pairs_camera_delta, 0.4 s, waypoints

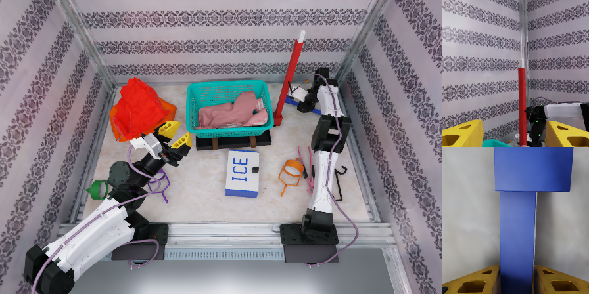R 389 -199 1175, -12 14 98, 42 -89 18, 20. L -106 -45 672, 68 -73 -7, 66 65 -37, 41. Camera 945, -2 -50 -87

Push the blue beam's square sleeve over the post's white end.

R: position x=-10 y=+0 z=-40 rotation rx=-1.2 ry=-0.6 rz=+0.1 grip=-20 | L: position x=+0 y=+0 z=+0 rotation rx=+0.1 ry=+0.1 rz=+0.0
